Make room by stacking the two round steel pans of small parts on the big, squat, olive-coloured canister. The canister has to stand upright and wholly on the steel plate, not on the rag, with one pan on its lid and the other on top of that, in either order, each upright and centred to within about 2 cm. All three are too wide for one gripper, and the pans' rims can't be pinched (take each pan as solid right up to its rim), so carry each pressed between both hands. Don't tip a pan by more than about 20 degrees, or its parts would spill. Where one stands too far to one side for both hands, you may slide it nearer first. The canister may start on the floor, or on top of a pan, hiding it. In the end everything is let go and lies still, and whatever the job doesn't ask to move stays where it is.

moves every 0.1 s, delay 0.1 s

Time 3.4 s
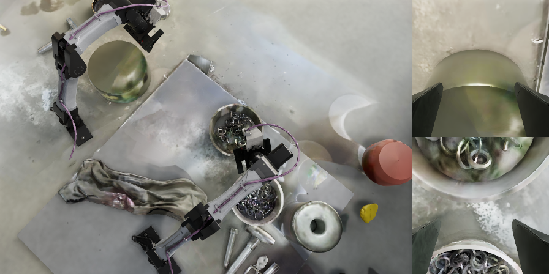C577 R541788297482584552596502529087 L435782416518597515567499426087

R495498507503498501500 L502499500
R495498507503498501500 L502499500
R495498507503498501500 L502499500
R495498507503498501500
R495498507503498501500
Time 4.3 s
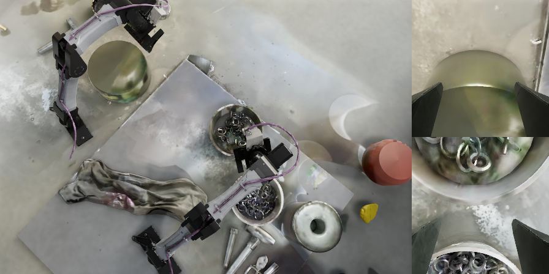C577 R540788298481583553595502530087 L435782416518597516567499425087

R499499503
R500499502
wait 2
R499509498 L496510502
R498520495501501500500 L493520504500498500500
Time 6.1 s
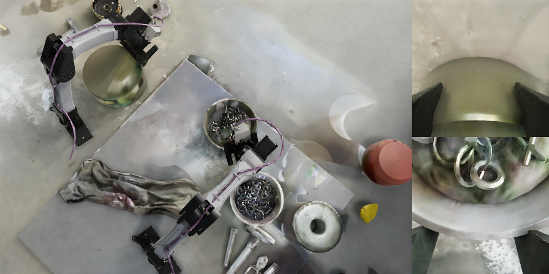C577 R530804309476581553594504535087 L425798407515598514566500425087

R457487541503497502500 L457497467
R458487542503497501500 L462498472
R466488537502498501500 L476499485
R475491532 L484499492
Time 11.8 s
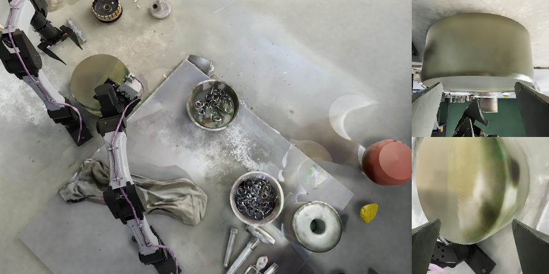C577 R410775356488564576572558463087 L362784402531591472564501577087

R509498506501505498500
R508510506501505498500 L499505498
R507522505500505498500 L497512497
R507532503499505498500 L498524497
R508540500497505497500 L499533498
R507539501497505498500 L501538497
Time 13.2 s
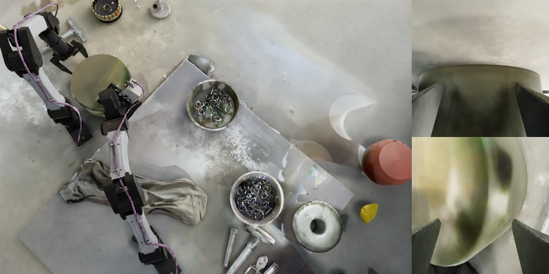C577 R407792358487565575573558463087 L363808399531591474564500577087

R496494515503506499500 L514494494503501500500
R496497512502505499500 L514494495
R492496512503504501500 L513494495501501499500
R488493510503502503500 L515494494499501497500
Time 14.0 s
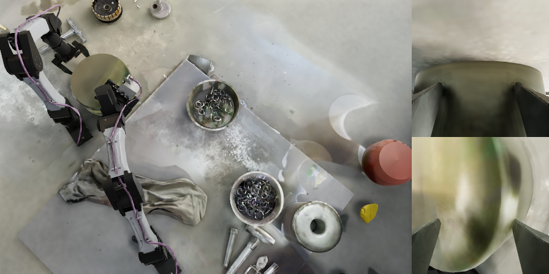C577 R406791361490565575573556461087 L365807398530593477564498577087

R446458501509491516500 L533490482493501487500
R436450499511488519500 L538488479491501484500
R425441496512485522500 L543487476490500482500
R421437495512484523500 L545486475489500481500
R417433493513483524500 L547485475489500480500
R417433493513483524500 L546485475489500480500
R418433493513483524500 L546485475489500480500
R418433493513483524500 L546485475489500480500
R418433493513483524500 L546485475489500480500
R418433493513483524500 L546485476489500480500
R418433493513483524500 L546485475489500480500
R418433493513483524500 L546485476489500480500
R417433493513483524500 L546485476489500480500
R422421494514483524500 L541485480489499480500
R427409494515483525500 L536486485489499479500
R425404495516483525500 L536487485488499480500
R425401496518484525500 L536487484488499480500
R425402497518485524500 L535487485489497482500
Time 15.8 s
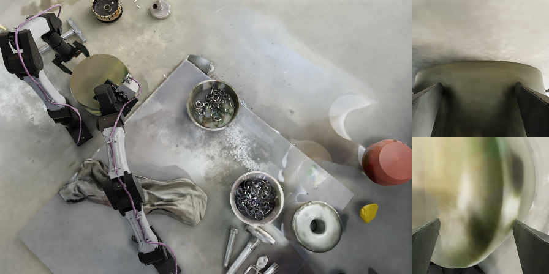C577 R405789360488567574573556462088 L366807397531592476565498576087

R423405496517486524500 L534487485489497482500
R422406496517486524500 L534487485489497482500
R424413496517486524500 L534487485489497482500
R425421495516486523500 L535487484489497483500
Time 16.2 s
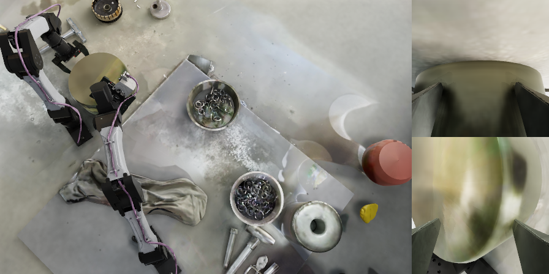C577 R403783361486565575573558463087 L365807398532592476566497575087

R426426493515486522500 L536487483489497483500
R429426493514486522500 L542486478488497481500
R432426493513486522500 L548484473486497479500
R436428492512486521500 L552482470486496478500
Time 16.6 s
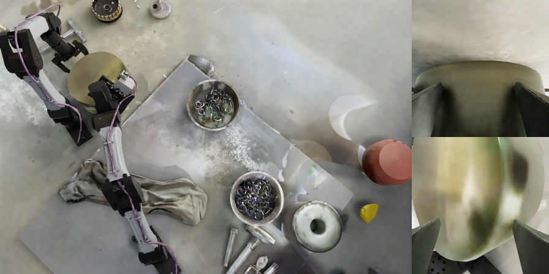C577 R402781361486564575573558464087 L365807398532592476566497575087

R442432491510487521500 L556481468487496478500
R442436492510487521500 L555481469487496479500
R440436494512487521500 L552481471487496479500
R437434496514487522500 L549481473486495479500
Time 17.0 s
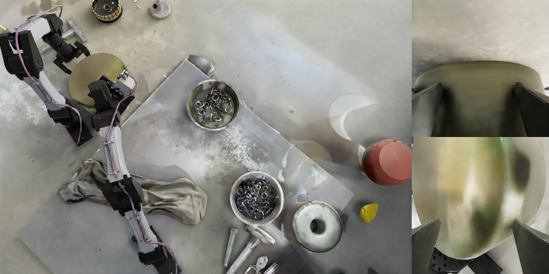C577 R403780359487567573573557462088 L367807397532591476566496575087

R435434496514486522500 L548481474486496479500
R435434496514486522500 L548481474487496479500
R435434496514486522500 L547481474487496479500
R435434496514486522500 L547481474486496479500
R435434496514486522500 L548481474486496479500
R438434496513487521500 L550481472486496479500
R441435495512487521500 L552481470486496479500
R446436493510488520500 L556480467486497479500
R449439492508489520500 L558480464486497479500
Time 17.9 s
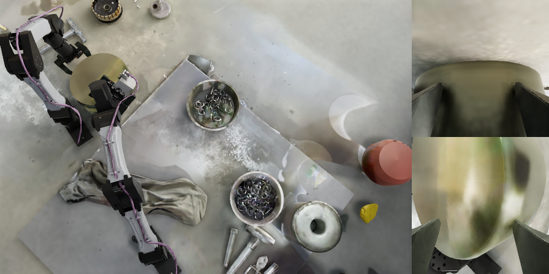C577 R404780359487568572573556461087 L368807396533591476566496575087

R450439492508489520500 L559480462486497479500
R450438494509489520500 L558479462486497479500
R450437495509490520500 L557479462485497479500
R449436495510490520500 L557479461485497479500
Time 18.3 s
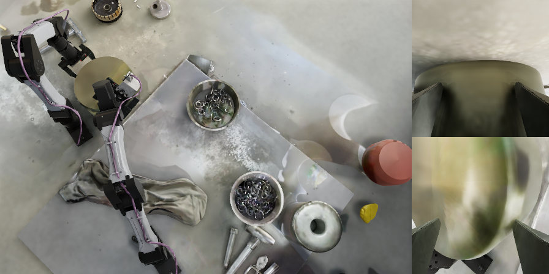C577 R408782355490574566573550455087 L373807393533591476567496574087

R450438497510490520500 L555479462485497479500
R451440497510490520500 L555478461485497479500
R447438500512490521500 L551478463485497479500
R443437504514490521500 L546478467485497479500
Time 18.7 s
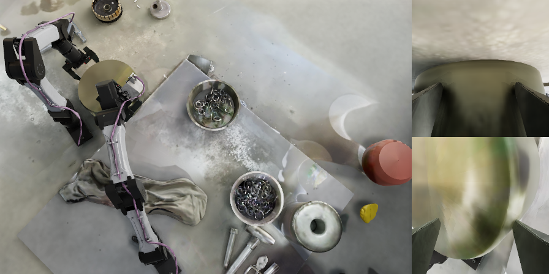C577 R412783352492579561574546450087 L378807390533591475568495573087

R440435506515489522500 L543478469485497479500
R438435506516489522500 L543478470485497479500
R438439506515489522500 L542478471485497480500
R439441505515489521500 L542479471486498480500
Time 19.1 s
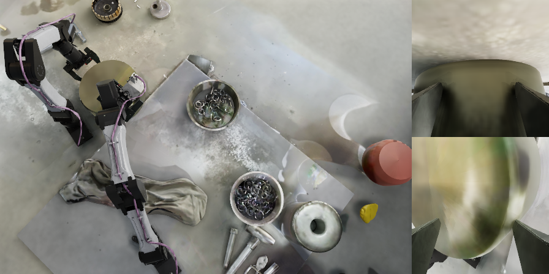C577 R412781352492579561573546450087 L378807389534591475567495574087

R439441505515489521500 L542479471486498480500
R439441505515489521500 L542478470485498480500
R442445500513490521500 L544478468485498479500
R445449496512490521500 L547478466485498479500
R450454492511490520500 L552477462485499479500
R454455490511490520500 L555476459484499478500
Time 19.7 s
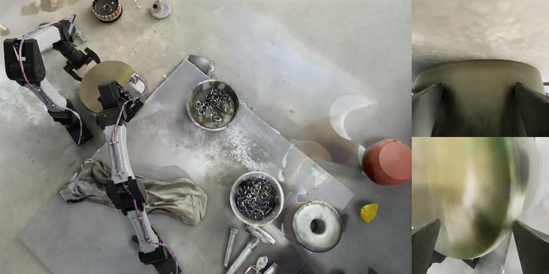C577 R413784351493580560573545449087 L379807389534591475568495573087

R460451491514491520500 L554477459484499479500
R466452493515493518500 L552478459484498480500
R475463492514494516500 L548480461486499482500
R484473491513495514500 L544482463487499483500
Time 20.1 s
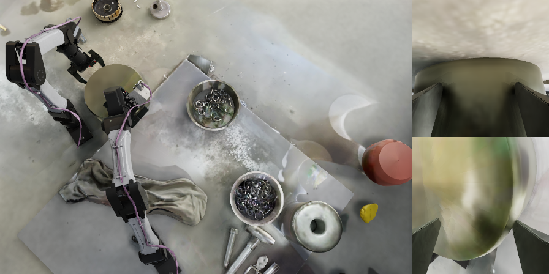C577 R418786347494579561572546448088 L384806386533591475569494572087

R500482483518498511500 L541484466489501486500
R517491476521500508500 L538487469491502489500
R543500461515505502500 L536490468493504493500
R567509450507509496500 L533493471496505497500
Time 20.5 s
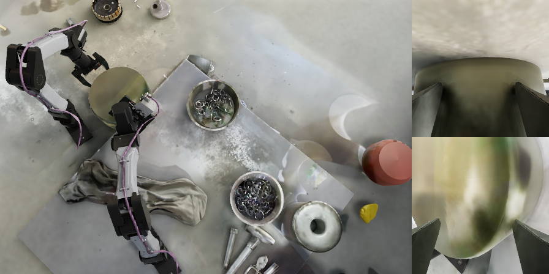C577 R423785341491565576569559458087 L389806382534590474569495573087

R571508447502510495500 L537489468497505497500
R570500451503509495500 L540485468498504497500
R558495456503507496500 L545484463497504497500
R549498459502506496500 L549486459495503496500
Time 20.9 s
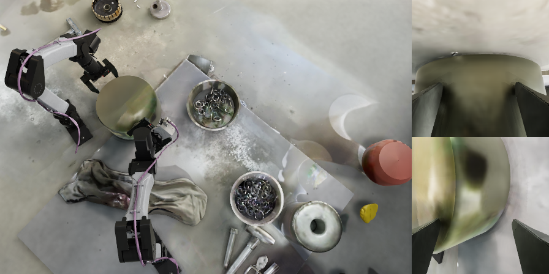C577 R439789325496563578566560455087 L398805374532590472573495568087

R544497462502506497500 L550489457494503496500
R541494464503505497500 L548491456493502497500
R541496464502505498500 L550490460493501498500
R540497464502505497500 L551491463493501499500
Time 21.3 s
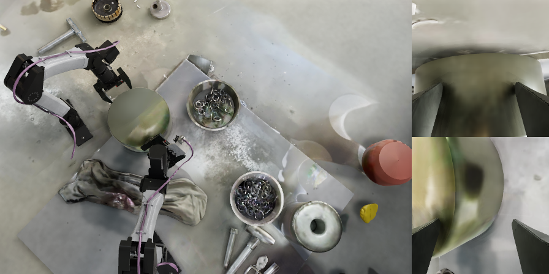C577 R455790309502563577563559450087 L414803361531590469579494561087

R534497467502504497500 L546490467493500499500
R529498470501503498500 L543490472494500499500
R523498477 L535490478496499499500
R519499481 L530490483497500499500
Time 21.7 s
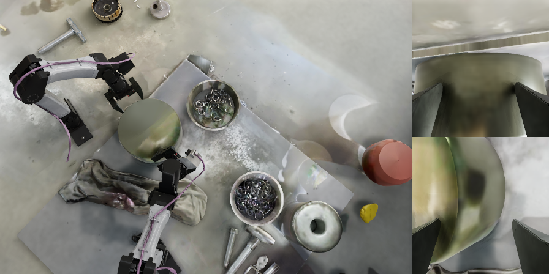C577 R465790299506562578561559448087 L425803351529589465581497559087

R512498488 L519495495500498501500
R508498492 L511500505503497502500
R505499494 L508499507503498501500
R506499494500503498500 L508499505503499501500
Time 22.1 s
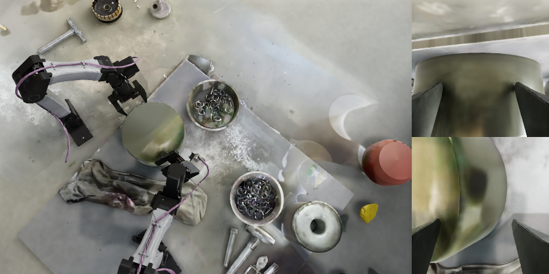C577 R467790297505562578562560449087 L428803349528589465580499560087

R507499495501503498500 L508498504
R507498496501503498500 L508497504
R507498496500503498500 L508497504503501499500
R508497497501503498500 L508497504503501499500
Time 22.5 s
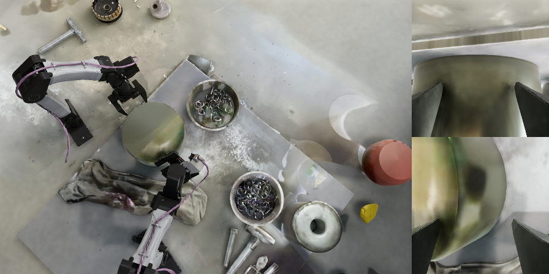C577 R467790296504563578562559449087 L428803349527590465579500561087

R508497497501503498500 L508497503
R507497497501503498500 L508497503
R507497497501503498500 L508497503
R508497497501503498500 L508497503
R508497497501503498500 L508497503
R507497497501503498500 L507497502
R508497497501503498500 L506497500
R508497497501503498500 L504497499
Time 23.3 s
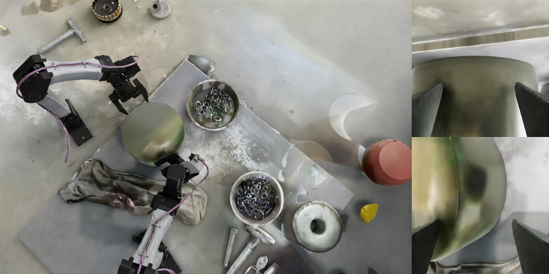C577 R467790296504563578562559449087 L429803350527591468579498561087

R507497497501503498500 L504497499
R507497497501503498500 L504497499
R507497497501503498500 L504497499
R508497497501503498500 L504496499
R508497497501503498500 L504497499
R507498497500503498500 L503497498
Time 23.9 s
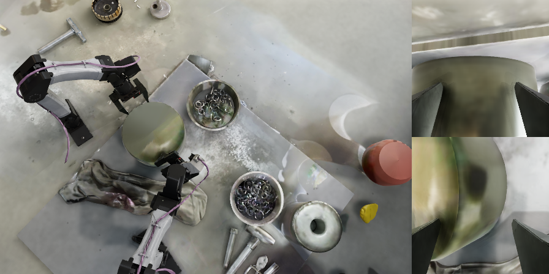C577 R467790296505562578562560449087 L429803350527591468579498561087

R507499497500503498500 L502498497
R507499497500503498500 L502498497
R507499497500503498500 L502498497
R506499497500503498500 L502498497
R506499497500503498500 L502498497
R506499498 L502498497
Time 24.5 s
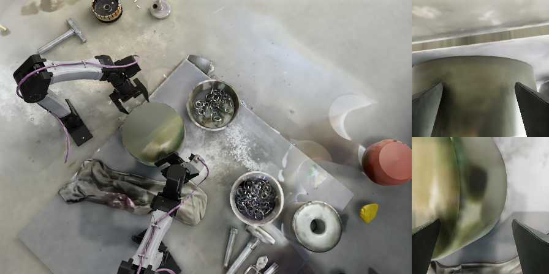C577 R467789296505562579562560449087 L430803351527591468579498561087

R506501498 L502498497
R506501498 L502498498
R506501498 L502498498
R506501498 L501498499
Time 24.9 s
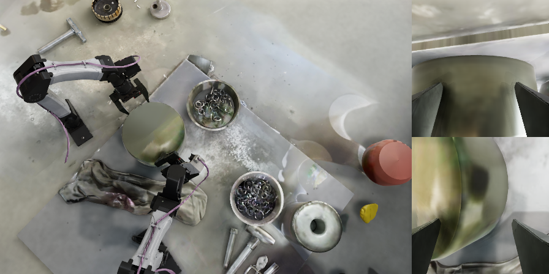C577 R467789296505562579562560449087 L430803350527591468580497560087

R506501498 L501498499
R505501498 L501498499
R503500499 L501498499
R502500499 L501498499
L501498499
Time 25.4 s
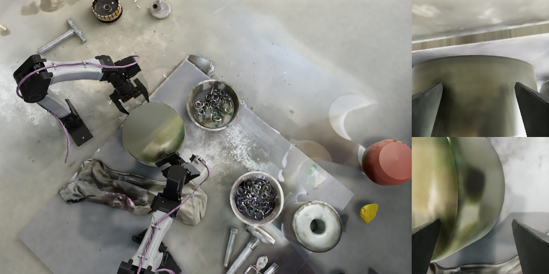C577 R468789296507562578562559448087 L430803350527591468580497560087

L501498499
L501499499
hold
hold
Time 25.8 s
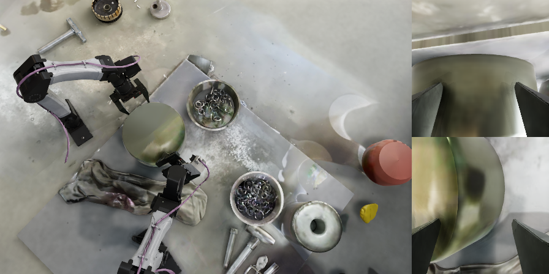C577 R468789296507562578562559448087 L430802350527591468580497560087

hold
R496498508 L488501508499498503500
R491495517 L476501516499497505500
R496479514 L478489518500499504500
R500462511500499500500 L483478519503502501500
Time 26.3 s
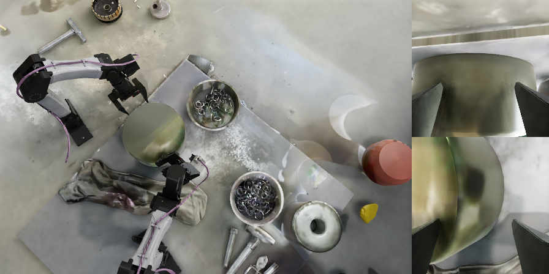C577 R468790296508563577562557446087 L427801351526590464578502563087

R515449513502493497500 L503467521508512491500
R526440519505486493500 L516463524511521483500
R532456526506478490500 L527473524514529477500
R529481530504472488500 L532490521514534476500
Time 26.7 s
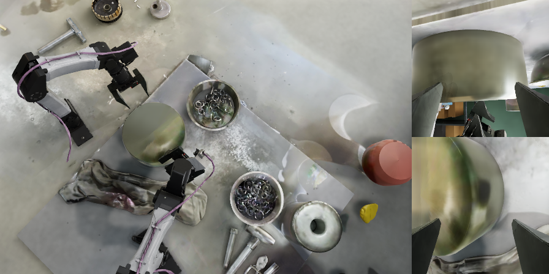C577 R474777297508566575566553447087 L432789356533588465584491554087

R526503528502468488500 L532503518515537476500
R525508527503467488500 L534504517517538474500
R527504529507467488500 L535502516519538473500
R527502530510467488500 L536501515520537472500
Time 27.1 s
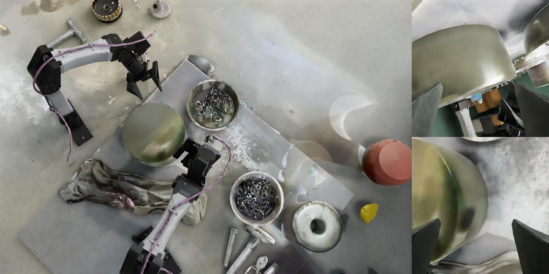C577 R487779304497566575582544464087 L447787363545581462589461522087

R527502529511468489500 L537501513522537472500
R526502529512468489500 L537502514523536472500
R527501529514469489500 L537501515524535471500
R528501530516470489500 L537501516525534471500
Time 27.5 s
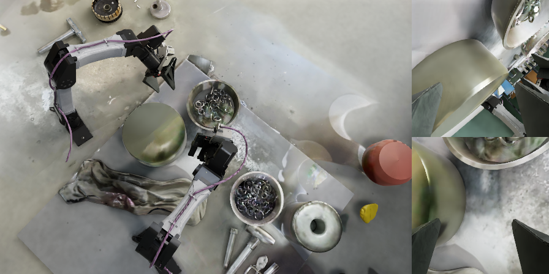C577 R497782310486564576592537486087 L460785366555573459576436488087

R528501529518471489500 L537500517526533471500
R528501529519472489500 L538500517527532470500
R528502528521474489500 L539500518528531469500
R528502528522475489500 L539500518528530469500
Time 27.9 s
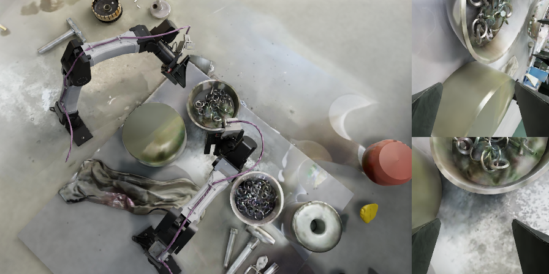C577 R509784317474557578596526513087 L475782370563562454543422453087

R525504525521477490500 L535500517527527471500
R522506523520479491500 L531501516525524473500
R513508518516484494500 L520503513519518481500
R505511514513488496500 L511506510514512488500
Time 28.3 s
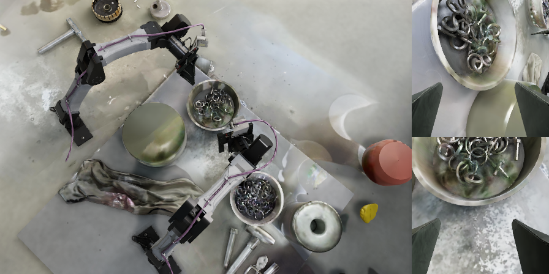C577 R521787323465547581593508536087 L490778375569550448497430428087

R499506511509491499500 L504509508510507494500
R497502509507494501500 L501510506508503497500
R497502507505495502500 L499510506506501499500
R497502507504496503500 L499511506505500500500
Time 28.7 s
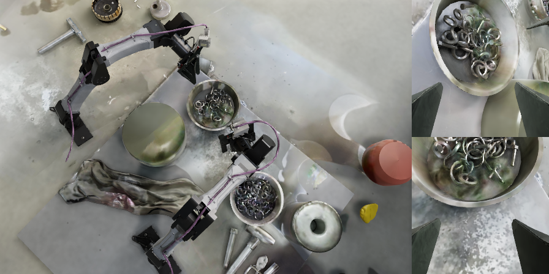C577 R522789325462543582591501542087 L492777376569548446486436425087

R497503506503496503500 L498512505504500501500
R497503506503497503500 L498512505504500501500
R497503506503497503500 L497512505504500501500
R497503505502497504500 L497512505504500502500
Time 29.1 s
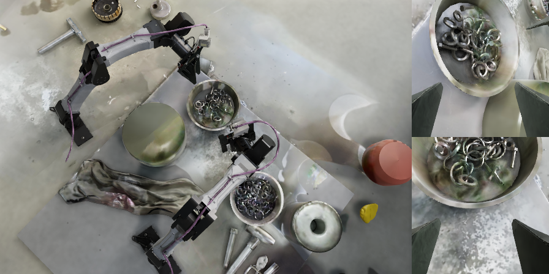C577 R522789325462543582591500542087 L492777376570547446485436424087

R497503505502497504500 L497512505504500502500
R497503505502497504500 L497512505504500502500
R497503505502497504500 L498512506504500501500
R497503506502497504500 L498512506504499501500
R497503506502497504500 L498512506504499502500
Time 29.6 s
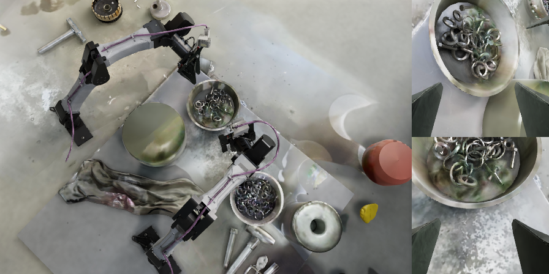C577 R522789325462542582591500542087 L492777376570547446484437424087

R497503505502497504500 L497512505503499502500
R497503505502497504500 L497513505503499503500
R497503505502497504500 L496513505503499503500
R497503505502497504500 L497513505503499503500
R497503505502497504500 L497513505503499503500
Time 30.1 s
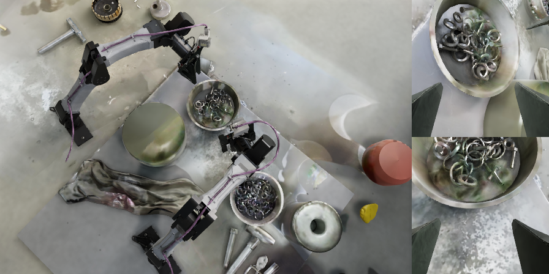C577 R522789325461542582590500543087 L492777376570547446484437424087

R497502504502497503500 L497513505503499503500
R498500503502498502500 L497512505503499503500
R499498502 L497512505503499503500
R500497502 L498512506504499502500
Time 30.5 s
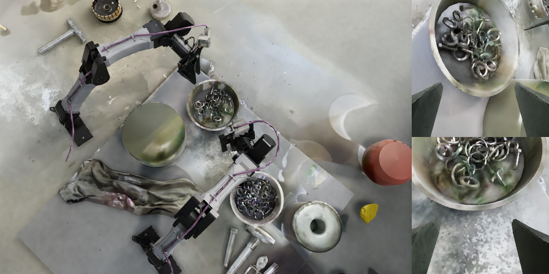C577 R522790326458540582590503544087 L492777376569547446484437424087

R500498502 L498512506504499502500
R501498502 L498512506504499502500
R501498502 L498511506503499502500
R497512498500500500500 L495532500502499504500
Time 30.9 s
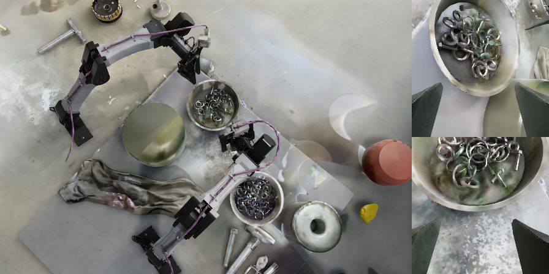C577 R521790326458540582589503545087 L492777376569547446484437424087

R494526495499500501500 L491552494502499505500
R488540498497500502500 L490562489501498507500
R484548504496500503500 L493551488502498506500
R485536512497500502500 L500523489503497503500
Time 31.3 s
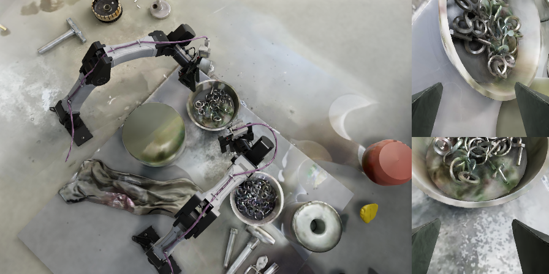C577 R522796326459539582589500545087 L491794373567549445485435425087

R484525516496501503500 L502508489504497502500
R485511518497501502500 L502499489504497502500
R488502518 L503492491504496501500
R491501517 L502489492504497500500
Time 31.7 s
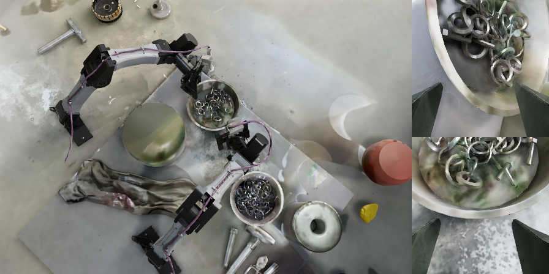C577 R518802330457539582589501546087 L493799368567549444485435425087

R493500517 L502487491504497500500
R492500516499501499500 L501486491504498499500
R491501514 L501484492503498498500
R490500513500500499500 L500483488502501498500
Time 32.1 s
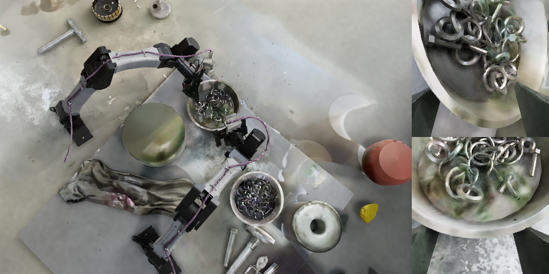C577 R516802334457539581589502546087 L494799364567550445486435425087

R487497514501499499500 L499481482500503497500
R482495516502497499500 L499477472498506496500
R476493519502495500500 L499474462496509495500
R465488523504492500500 L497459443491517492500
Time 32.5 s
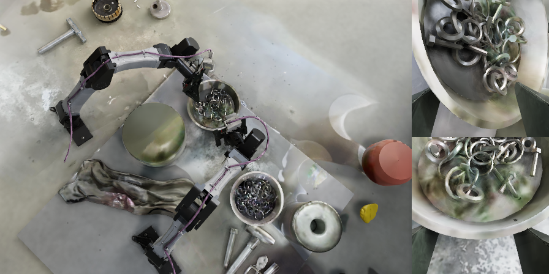C577 R516802334457539581589503546087 L495799364567550446487435425087

R454483528506488500500 L496445423487524488500
R454481528506488500500 L496438423487524486500
R455480528507488500500 L496432424487525485500
R455471529509488500500 L496423424488525483500
R455462530511487499500 L497414424488526480500
R454451530512487499500 L498404424489526479500
R454441530513486498500 L500394424490527477500
R454430529514486497500 L499388424490527476500
R455419529516487496500 L500385424490527475500
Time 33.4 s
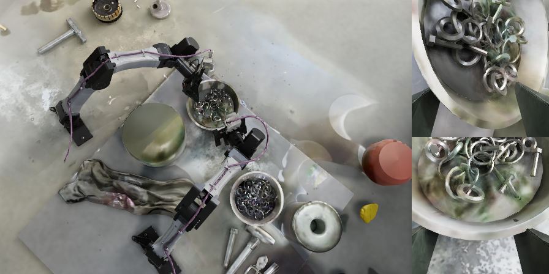C577 R516802334456539581589504546087 L494798364567551446489435425087

R455417528516487495500 L500383424490527475500
R454416527516487495500 L499381423490527475500
R454421527516486495500 L499386423490527474500
R454427528516486495500 L499393423490527474500
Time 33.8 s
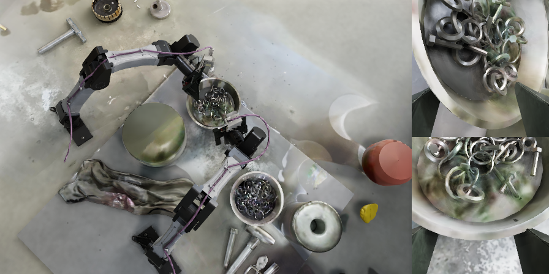C577 R516797334457539581589504546087 L494793365567552446489435424087

R454433527516486496500 L498399423489527475500
R453436527515486496500 L498402423489528476500
R453437526515486496500 L498402423489528476500
R453436526515486496500 L498402423489528476500
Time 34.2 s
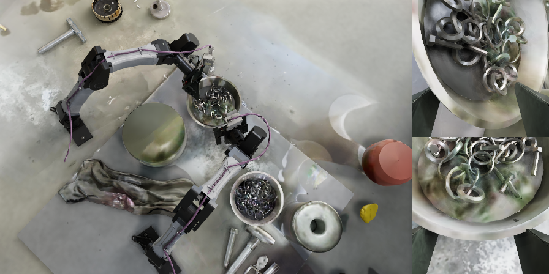C577 R516795334457539581589503546087 L495791365567551447489436424087

R453437526515486496500 L498403423489528476500
R453438526515486496500 L498404423489528476500
R453438526515486496500 L498404422489528475500
R453438526515486496500 L498404422488527475500
